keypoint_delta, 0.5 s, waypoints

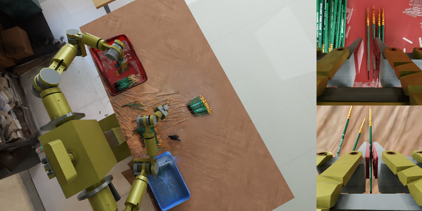R 60 1257 86, 26 93 28, 67 4 -74, 4. L -284 1219 379, -18 98 -11, -56 -1 83, 16. Camera 1287, 0 100 8, 100 0 0

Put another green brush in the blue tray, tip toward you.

R500473501504500497498500504 L501472501500500502506500495
